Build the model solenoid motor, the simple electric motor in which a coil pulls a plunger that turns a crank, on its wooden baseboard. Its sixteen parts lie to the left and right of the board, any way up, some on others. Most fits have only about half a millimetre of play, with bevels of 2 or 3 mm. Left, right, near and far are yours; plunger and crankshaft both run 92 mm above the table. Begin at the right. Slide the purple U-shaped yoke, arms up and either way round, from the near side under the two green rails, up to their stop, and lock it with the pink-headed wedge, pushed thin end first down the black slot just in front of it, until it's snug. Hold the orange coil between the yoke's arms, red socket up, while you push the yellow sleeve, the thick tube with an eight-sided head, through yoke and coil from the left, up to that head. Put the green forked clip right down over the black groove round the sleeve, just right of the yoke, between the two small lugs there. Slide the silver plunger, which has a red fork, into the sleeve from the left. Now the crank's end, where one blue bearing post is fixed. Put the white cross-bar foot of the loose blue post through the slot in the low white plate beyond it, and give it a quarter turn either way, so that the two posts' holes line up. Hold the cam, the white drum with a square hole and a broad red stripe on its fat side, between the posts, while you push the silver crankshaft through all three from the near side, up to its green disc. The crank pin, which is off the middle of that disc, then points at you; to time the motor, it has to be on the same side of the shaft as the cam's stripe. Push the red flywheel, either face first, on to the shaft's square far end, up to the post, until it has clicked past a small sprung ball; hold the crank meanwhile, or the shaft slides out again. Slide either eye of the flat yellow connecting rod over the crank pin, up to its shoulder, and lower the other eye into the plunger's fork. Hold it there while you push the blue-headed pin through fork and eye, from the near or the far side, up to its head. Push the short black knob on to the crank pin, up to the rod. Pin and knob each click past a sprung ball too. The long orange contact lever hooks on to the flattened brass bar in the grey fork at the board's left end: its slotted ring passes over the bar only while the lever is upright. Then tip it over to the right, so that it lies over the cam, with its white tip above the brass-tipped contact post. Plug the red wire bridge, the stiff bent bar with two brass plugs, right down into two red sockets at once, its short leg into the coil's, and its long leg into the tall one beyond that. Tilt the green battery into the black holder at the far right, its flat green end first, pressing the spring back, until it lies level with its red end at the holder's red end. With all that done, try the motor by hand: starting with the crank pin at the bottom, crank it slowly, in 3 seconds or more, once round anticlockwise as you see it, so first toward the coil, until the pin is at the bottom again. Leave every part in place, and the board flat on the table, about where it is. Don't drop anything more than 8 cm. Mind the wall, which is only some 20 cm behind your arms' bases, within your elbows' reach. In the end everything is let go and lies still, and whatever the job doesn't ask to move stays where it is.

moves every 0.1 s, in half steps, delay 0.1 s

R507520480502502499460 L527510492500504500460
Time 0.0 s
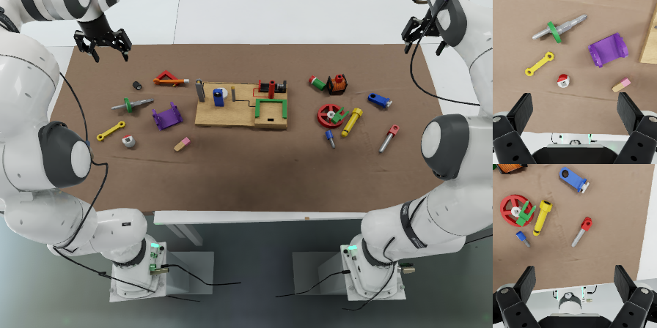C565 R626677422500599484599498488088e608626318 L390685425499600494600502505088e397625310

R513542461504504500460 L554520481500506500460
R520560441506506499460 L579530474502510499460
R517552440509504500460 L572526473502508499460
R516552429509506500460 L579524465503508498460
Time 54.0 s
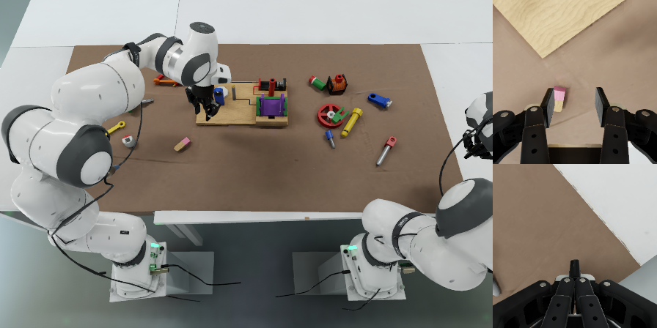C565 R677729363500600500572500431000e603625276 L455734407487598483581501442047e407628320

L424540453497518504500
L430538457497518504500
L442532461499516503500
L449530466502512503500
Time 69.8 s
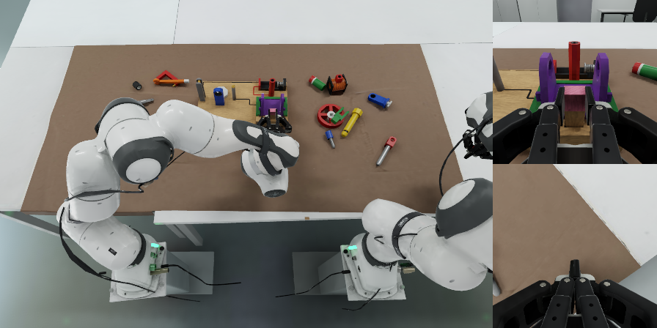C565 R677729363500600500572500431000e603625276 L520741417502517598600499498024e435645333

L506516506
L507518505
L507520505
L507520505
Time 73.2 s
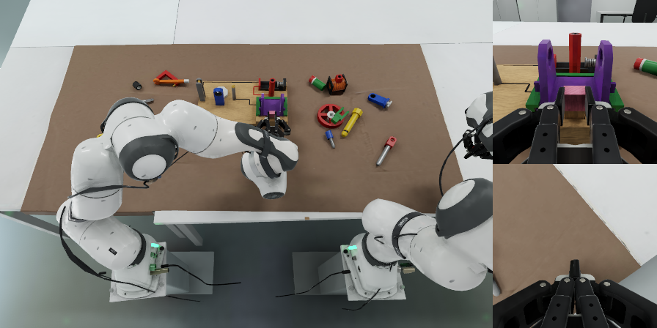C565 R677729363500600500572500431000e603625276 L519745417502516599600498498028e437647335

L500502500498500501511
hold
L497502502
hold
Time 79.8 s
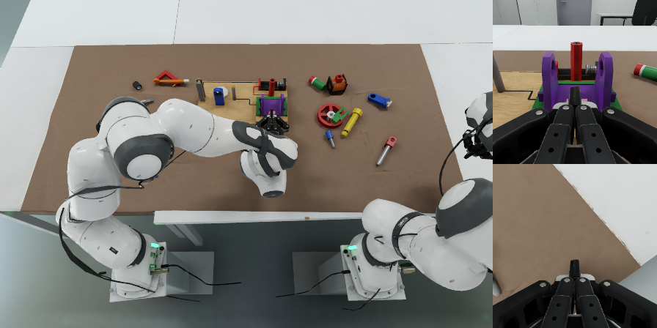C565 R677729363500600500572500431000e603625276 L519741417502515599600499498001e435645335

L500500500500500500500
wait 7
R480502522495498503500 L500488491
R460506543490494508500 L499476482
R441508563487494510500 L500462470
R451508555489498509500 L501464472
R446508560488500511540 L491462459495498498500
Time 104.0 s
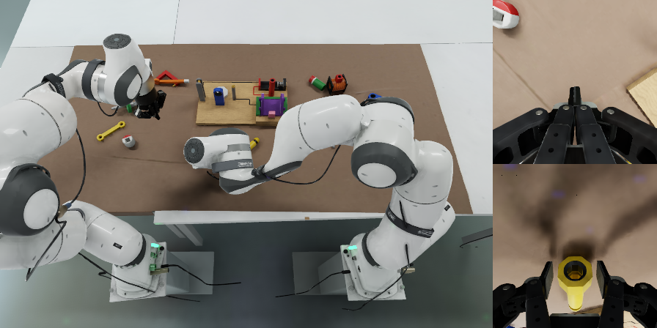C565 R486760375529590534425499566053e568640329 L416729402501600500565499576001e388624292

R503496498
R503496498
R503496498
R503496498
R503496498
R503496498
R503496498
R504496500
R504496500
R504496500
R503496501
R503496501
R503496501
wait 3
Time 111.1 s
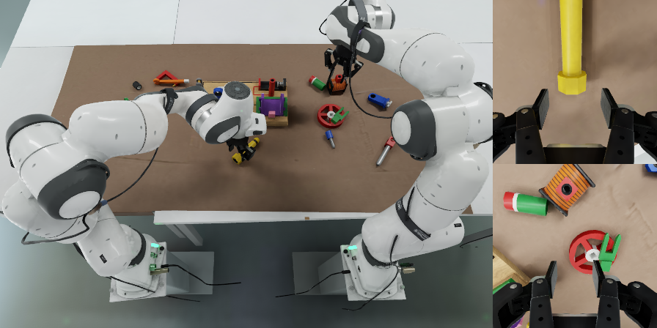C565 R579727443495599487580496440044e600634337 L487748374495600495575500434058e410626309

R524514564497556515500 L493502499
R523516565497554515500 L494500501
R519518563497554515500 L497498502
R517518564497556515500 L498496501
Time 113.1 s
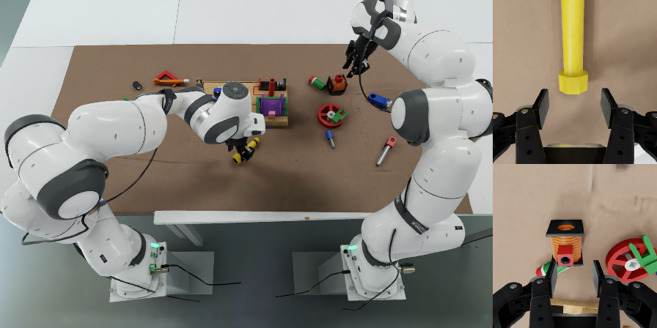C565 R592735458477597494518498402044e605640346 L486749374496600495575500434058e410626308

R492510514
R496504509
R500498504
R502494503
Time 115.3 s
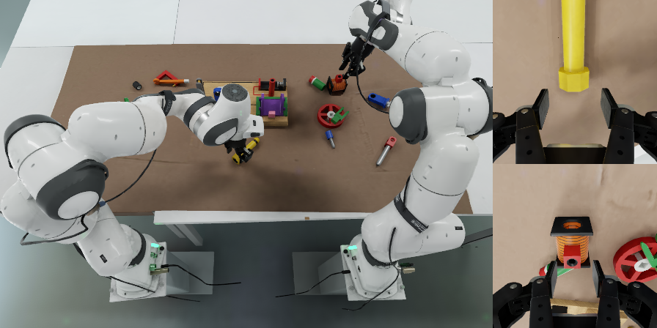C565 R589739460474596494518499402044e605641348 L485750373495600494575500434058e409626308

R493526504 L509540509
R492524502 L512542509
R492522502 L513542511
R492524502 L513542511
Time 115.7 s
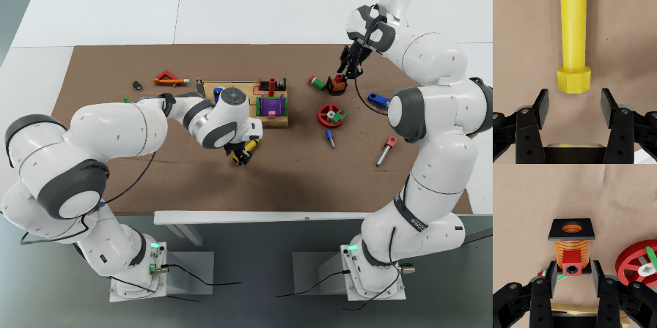C565 R588744459474596494518499402044e604642349 L484753372495600494575500434058e410626309

R492524502 L513542511
R493520504 L513538511
R495514503 L513532511
R496510505 L513526511
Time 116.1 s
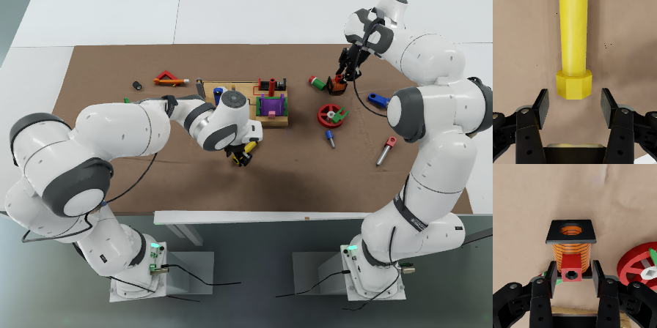C565 R588746459474596494518498402044e604643350 L484756372495600494575500434058e411626310

R497506504 L513522511
R497504504 L513522511
R497504504 L510520510
R497504502 L508516507
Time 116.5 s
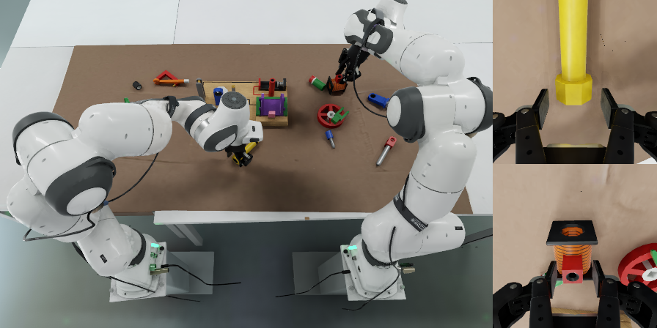C565 R588747460474596494518499402044e604643350 L485758373496600495575500434058e412627310

R497502499 L507508505
L507498505
L505494504
R503496498 L505492504
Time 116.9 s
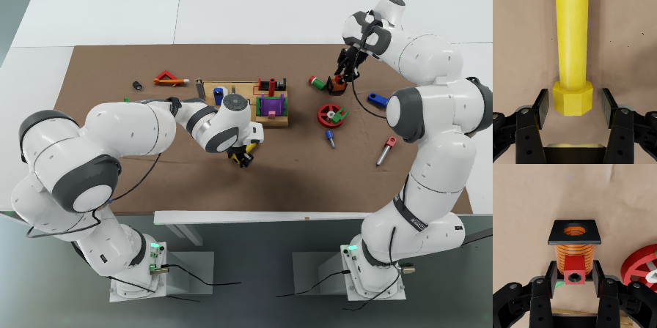C565 R587748460474597495518500402044e604643350 L486760373496600495575500434058e414627312

R503496498 L501494502
R501496497
R499496498 L496498497
R498496497 L495500496
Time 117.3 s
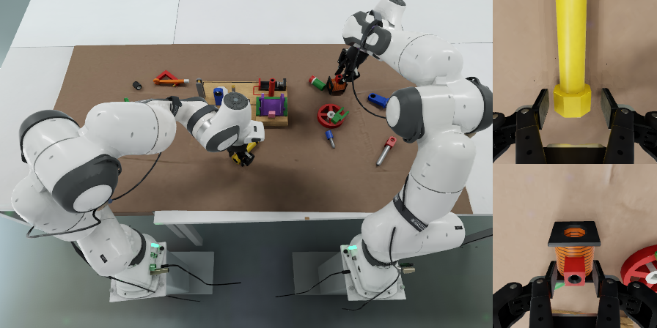C565 R587748460475597496518500402044e604643350 L486759374496600495575500434058e414627312

R499496498 L496500497
R501496497
hold
hold
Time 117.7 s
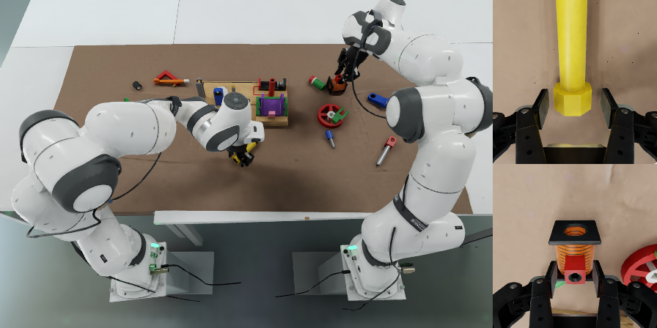C565 R587747460475597496518500402044e604643350 L486759374496600495575500434058e414627312

hold
hold
R499502498498500501460 L500500500500500500460
R500500500498500501460 L500500500500500500460
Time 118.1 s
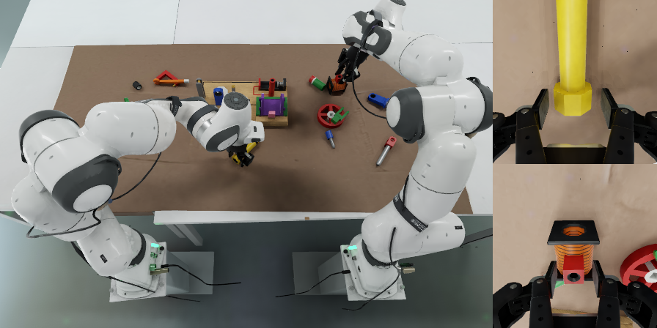C565 R587747460475597496518500402043e604643349 L486759374496600495575500434058e414627312

R500500500500500500460 L500500500500500500460
R500500500499500498476 L500500500500500500460
R500500500499500498477 L500500500502500499463
R500500500499500498477 L500500500502500499463
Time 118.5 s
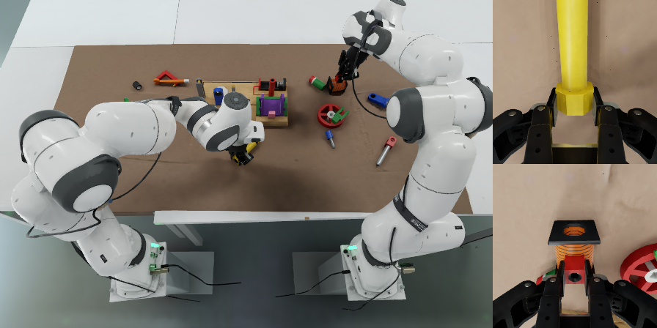C565 R587747460475597496518500402023e604643349 L486759374496600495575500434037e414627312

R500500500499500498477 L500500500502500499463
hold
hold
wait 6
L496500497
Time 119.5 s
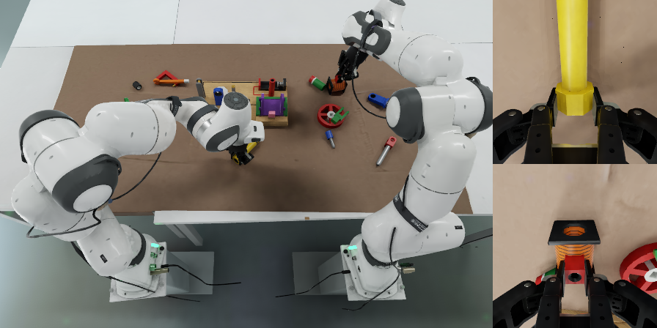C565 R587747459475597495518500402023e604643349 L486759374496600495575500434037e414627312

L496500497
L496500497
L496500497
R504500503 L496500497
L496500497
L496500497
L496500497
L496500497
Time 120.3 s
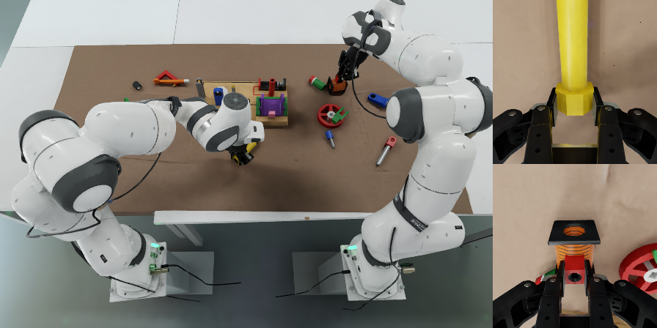C565 R587747459475597495518500402023e604643349 L486759374497600495575500434037e414627312

L496498497
L496498497
hold
L497474502502502503490
L497450506504504503490
L491432525513514507490
L489418545523524508490
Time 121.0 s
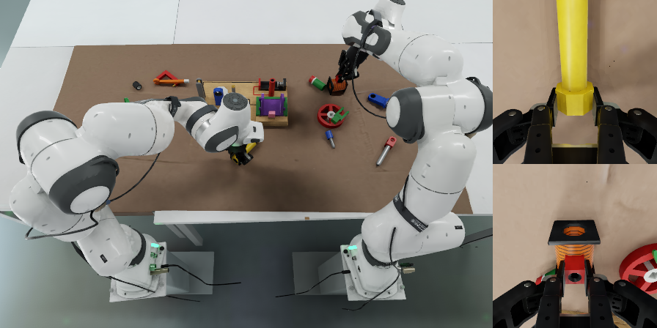C565 R587747459475597495518500402023e604643349 L485758374496600497574501433037e413627311

L483416564529530511490
L479422578532534512490
L485444559521524509490
R498478501 L482454567521524509490
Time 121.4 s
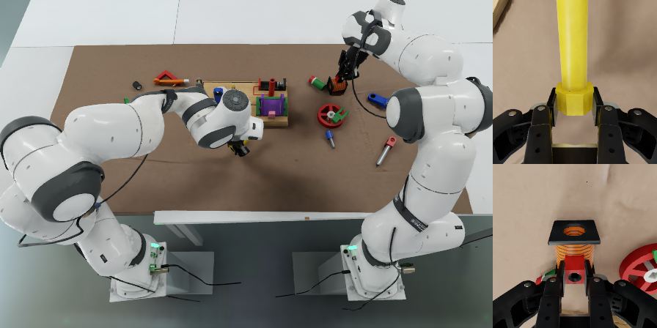C565 R587747459475597495518500402023e604643349 L483748381492599512563515424037e408625307

R496454500 L478456579522526511490
R497452499 L481462572519524510490
R491432491501502502490 L485464575520522507490
R484416484 L486464578520524507490
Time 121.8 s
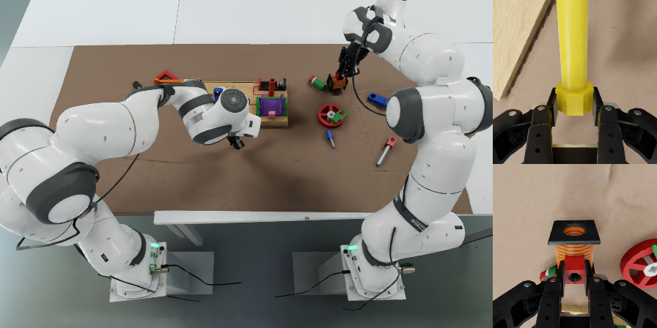C565 R587743461475597496517500401023e604642349 L479743389489597523553525419037e406625306

R478402478498502501490 L485462584522526506490
R480420477 L490468568516520505490
R476418474500502500490 L486470570516518505490
R472420474 L486470574517520506490
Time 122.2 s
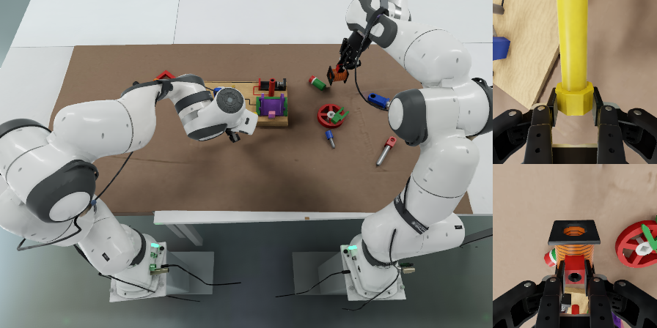C565 R584731460474597496516500401023e603640346 L477740398489594533544535417037e405625306

R468414472500504500490 L484470582520524507490
R475432475 L487476567515518506490
R472428474 L488480569517520506490
R468426472 L490482572518522508490
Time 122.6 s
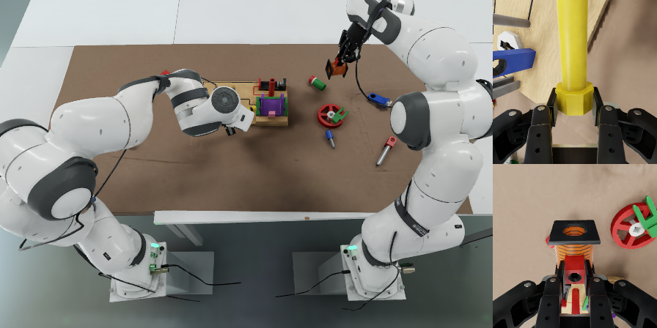C565 R580721458474596496514500401023e602637342 L475738406490590542535543417037e404625307

R460418470500502500490 L489484579521524509490
R467434473 L492490564515518506490
R461432471 L493498566515518506490
R456432467501502502490 L497502568516520507490
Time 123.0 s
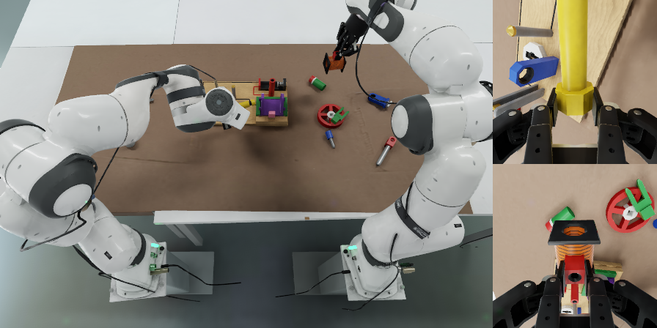C565 R575711456474596496513500401023e602635339 L473735413493585551525551418037e404625307

R448424465 L496504575519522510490
R460440470 L498506563516516507490
R454440466500502500490 L505508562515514506490
R450440464500504500490 L510508563517516506490
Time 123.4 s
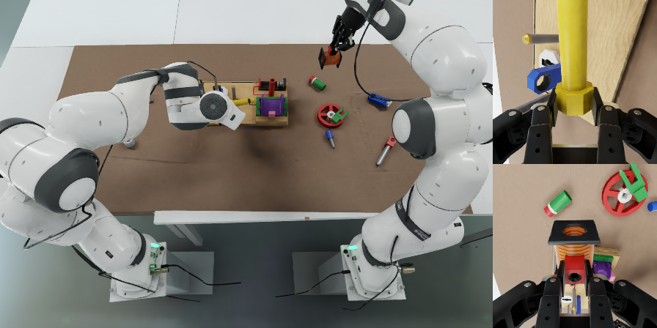C565 R569702453473596497511500401023e601634336 L472735419496581559513559420037e404625309

R439436461 L514508570522518506490
R452448467 L513508564516512505490
R447450463501502502490 L518512561514510504490
R444454460 L524514560514510504490
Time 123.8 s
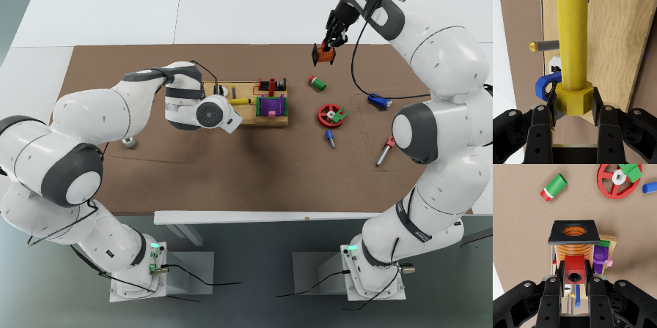C565 R561694450473596497509500400023e599632334 L472736423499576565504565425037e406626311

R432452456501504502490 L528516562515510503490
R445460462 L525514557510506501490
R438466459 L526516552507502501490
R434472456500502500490 L526516547
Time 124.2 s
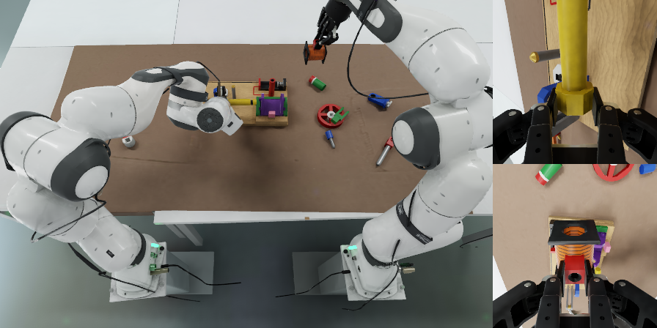C565 R552688446472596498507500400023e598631331 L474738426502572569499569428037e408627314

R424474451498504501490 L529516543
R443480459 L525512541
R440494458501502502490 L523506537
R437506457501504502490 L522502536
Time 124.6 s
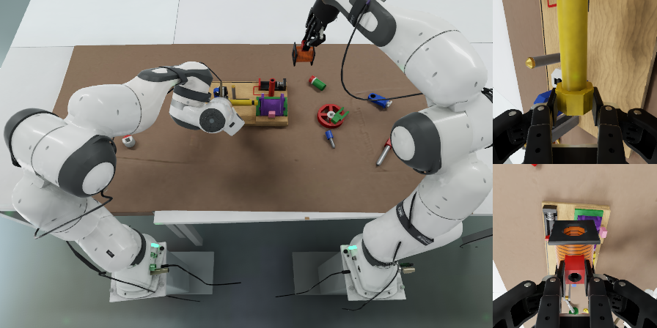C565 R541685441472596498505499400023e596630329 L475740427502572569499569428037e410627316

R427516451 L519498535
R443514459 L519498535
R447528458504504503490 L518498533
R451542461505506502490 L518500531
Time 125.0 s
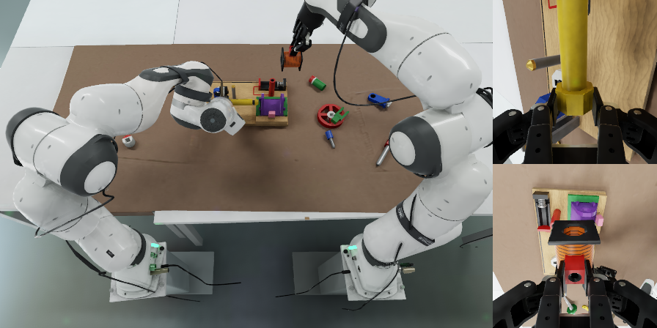C565 R531687437471596497503498400023e595630328 L476740428502572569499570428037e410628317

R447556458505506502490 L514502524
R461546462 L507500517
R468554463503504501490 L501498506
R473562467503504501490 L496496500
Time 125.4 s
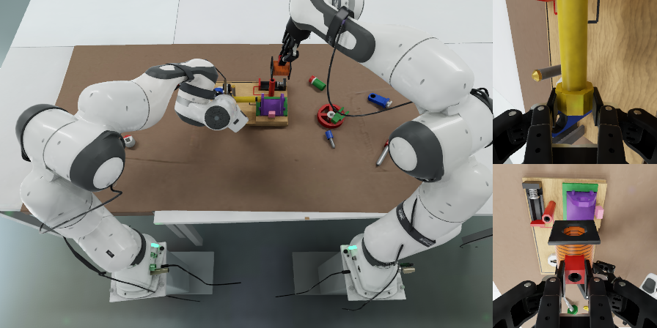C565 R523695434471596498501498400023e593630326 L478741431502571570499570429037e413629320

R479560470504506503490 L492494498
R479564470504504503490 L491494496
R484560472 L491494496
R488548475 L493494495
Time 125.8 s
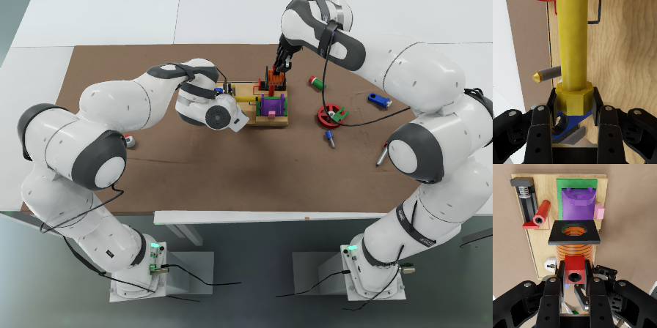C565 R519705432471596499499498400023e593630326 L478741432502571570499570429037e413629320

R493540479 L494494494
R495532482 L496494493
R497528486 L496494493
R495524487 L496494493
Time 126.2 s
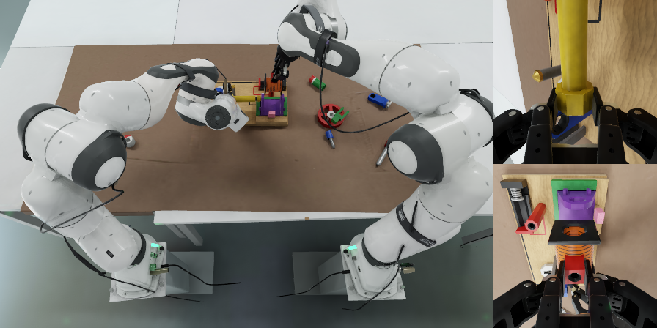C565 R519711430471596499499498400023e592630326 L478741432501571571499571429037e413629320

R495522487 L494496494
R493520488 L494498494
R494520490 L494500494
R494520490 L495502496
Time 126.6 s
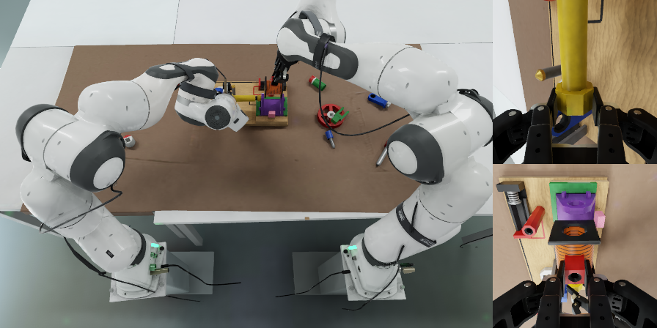C565 R519715430472596499498499400023e592630325 L478740432501571571500571429037e413629320

R492516490
R492512490
R491506491
R492504493
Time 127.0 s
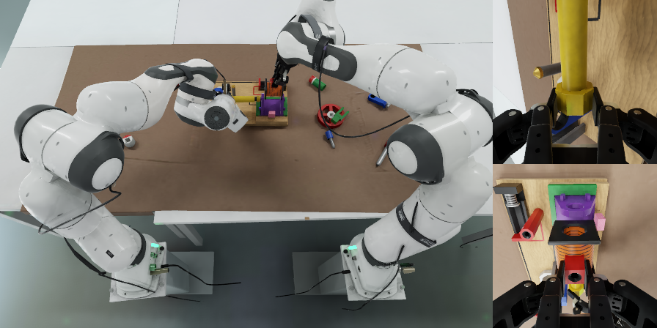C565 R519717430472596499498499400023e592630325 L477740431501571571500571429037e412629319

R492502493
R492502493
R493502492
R495500491
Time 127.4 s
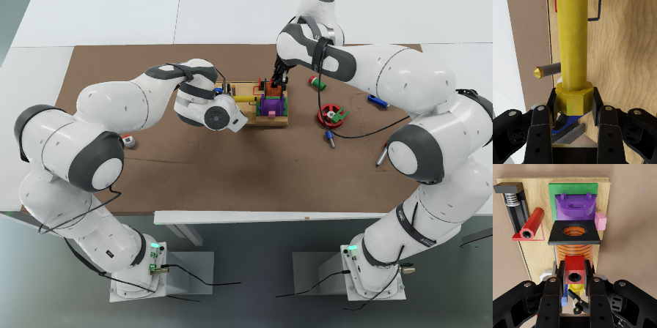C565 R519717430471596500498499400023e592630325 L477740431501571571500571429037e412629319

R498496492
R502494495
R502492495
R504494495
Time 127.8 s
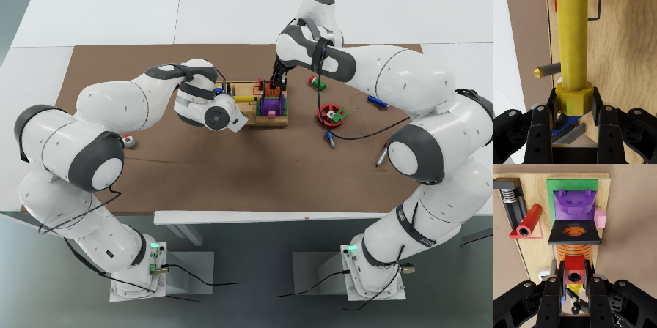C565 R518718429470595500499499400023e592629325 L477740431501571571500571429037e412629319

R503496498
hold
hold
hold
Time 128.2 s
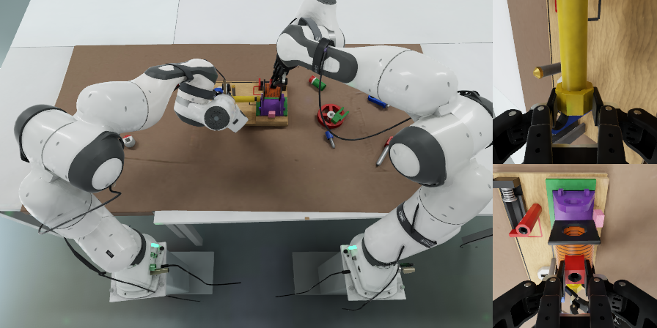C565 R518717429470595500499500400023e593629324 L477740431501571571500571429037e412629319

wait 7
R498506501
R498512501
R498512501
R498516501
R498518501499502498490
R501516502
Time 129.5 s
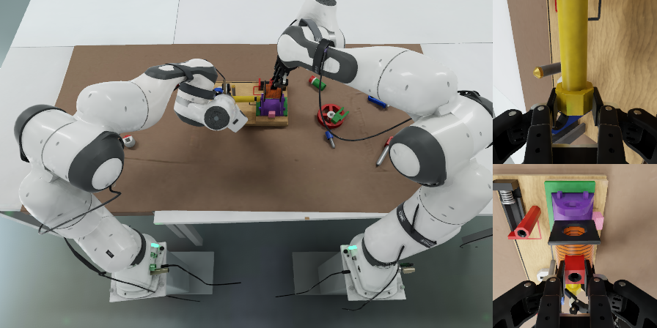C565 R518718428470595500499499400023e593629324 L477740431501571571500571429037e412629319

R504514503
R506512506500502496490
R508510507
R511508508
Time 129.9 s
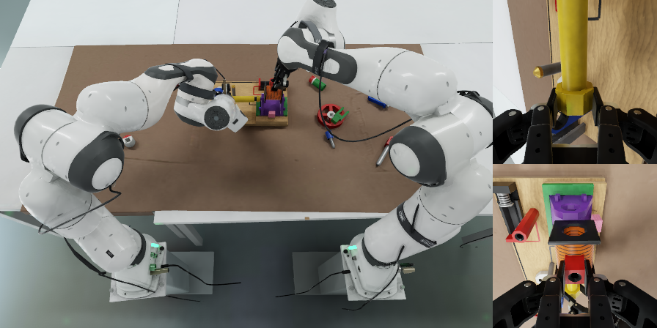C565 R519719428470595499498499400023e593629324 L477740431501571571500571429037e412629319

R515508506501500493490
R513510507501500493490
R515512506501500490490
R510516506500500488490
R506518506502500487490
R504524507502500487490
R502528508502502487490
R502528508500502488490
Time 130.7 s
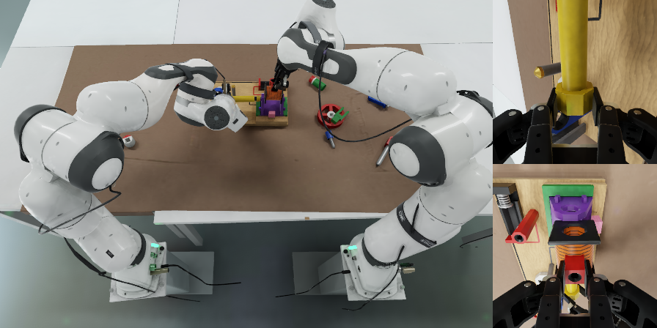C565 R519720428471596499499499400023e592629324 L477740431501571571500571429037e412629319

R502528508501502490490
R500530509501502490490
R500528509502502492490
R500534509504502491490
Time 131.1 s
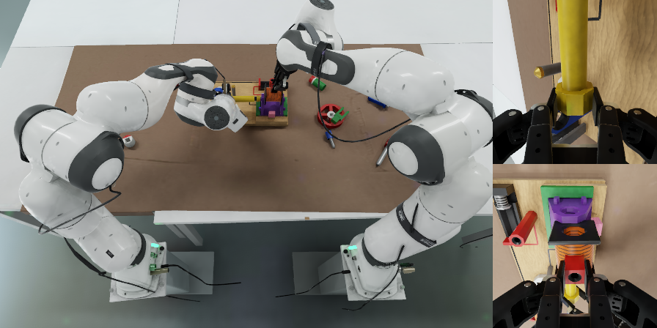C565 R519721428471596499499498400023e592629325 L477740431501571571499571429037e412629319

R500540509502502492490
R500542509502502492490
R500500500500500500490
hold
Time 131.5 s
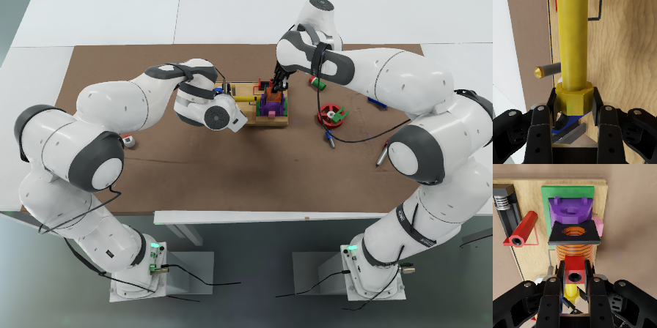C565 R519722428471596499499499400023e592629325 L477740431501571571499571429037e412629319

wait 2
R501514502
R499526503501500497490
R500534504
R500540504502502495490
R500546504502502495490
R501550506501502493490
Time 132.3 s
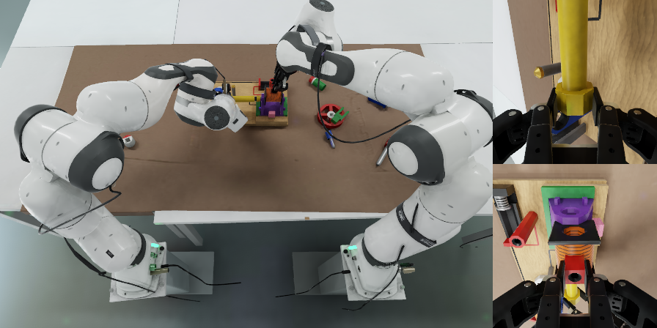C565 R519722428471596499499499400023e592629325 L477740431501571571499571429037e412629319

R501554506501502493490
R501554506500500491490
R501550506500500491490
R501538506502500492490
